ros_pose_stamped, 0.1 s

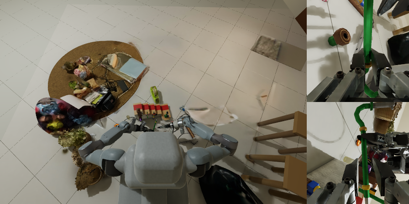R 293 -48 228, -8 90 -44, -30 40 87, 22. L 267 5 194, -6 -91 -42, -49 -34 80, 10. Camera 27 25 1453, 41 -1 -91, 0 -100 2
right_pose: {position: {x: 0.2928, y: -0.0482, z: 0.2283}, orientation: {x: -0.149, y: 0.834, z: 0.529, w: 0.049}}
right_gripper: {position: 0.0220}
left_pose: {position: {x: 0.2671, y: 0.0051, z: 0.1942}, orientation: {x: 0.810, y: -0.231, z: 0.113, w: 0.528}}
left_gripper: {position: 0.0099}

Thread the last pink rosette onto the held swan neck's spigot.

right_pose: {position: {x: 0.2925, y: -0.0483, z: 0.2282}, orientation: {x: -0.149, y: 0.834, z: 0.528, w: 0.048}}
right_gripper: {position: 0.0263}
left_gripper: {position: 0.0000}
